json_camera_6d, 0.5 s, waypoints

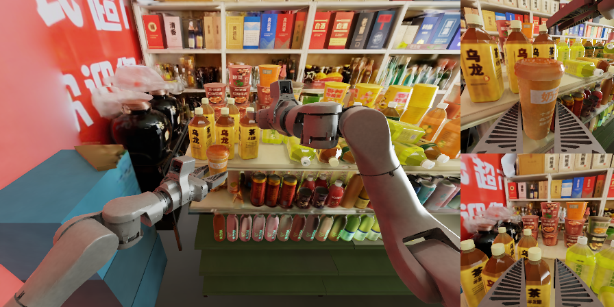R 97 -146 675, -23 -26 94, 97 -11 21, 55. L -48 62 654, 49 -22 84, 86 27 -43, 63. Base. Camera 446, 0 -85 -53
{"right": {"position": [0.097, -0.146, 0.675], "rotation": [-0.048, -0.959, -0.280, 0.972, -0.110, 0.210], "gripper": 0.055}, "left": {"position": [-0.048, 0.062, 0.654], "rotation": [0.138, -0.937, -0.320, 0.859, 0.275, -0.432], "gripper": 0.063}, "base": [0.000, 0.000, 0.000]}

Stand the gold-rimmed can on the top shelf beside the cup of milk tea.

{"right": {"position": [0.114, -0.088, 0.673], "rotation": [-0.035, -0.943, -0.330, 0.977, -0.102, 0.189], "gripper": 0.049}, "left": {"position": [-0.049, 0.044, 0.640], "rotation": [0.140, -0.935, -0.325, 0.865, 0.276, -0.420], "gripper": 0.061}, "base": [0.000, 0.000, 0.000]}
